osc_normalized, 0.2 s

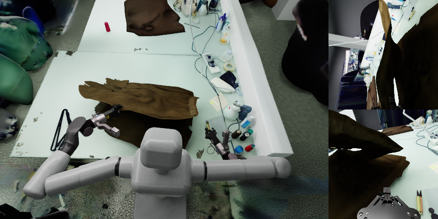R 335 -301 171, 87 47 -17, 42 -87 -25, 0. L 372 262 355, 70 -65 -31, -37 5 -93, 18. Camera -149 -1 1288, 49 1 -87, 5 -100 2

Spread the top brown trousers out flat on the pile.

[0.000, 0.000, 0.000, 0.000, 0.000, 0.000, 1.00, 0.070, 0.010, 0.206, 0.017, 0.079, 0.005, 1.00]
